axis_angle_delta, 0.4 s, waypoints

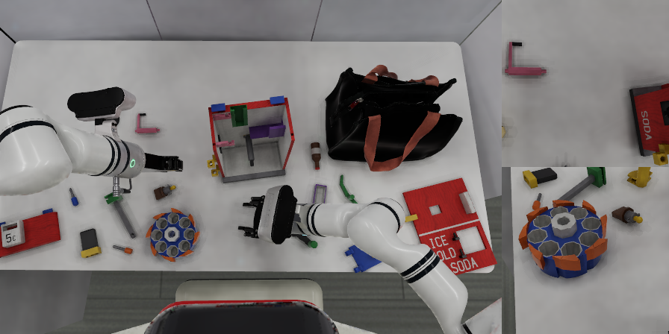R 248 -3 49, 12 62 -77, 98 -19 -1, 46. L 332 148 171, 17 -27 -95, -3 -96 26, 26. Camera 147 -11 866, 25 0 -97, -1 -100 0

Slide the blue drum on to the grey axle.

right position: -3.4 6.4 -0.7; rotation: 0.40 -0.08 0.91 14.0; gripper: 4.5
left position: 0.0 0.0 0.0; gripper: 2.7
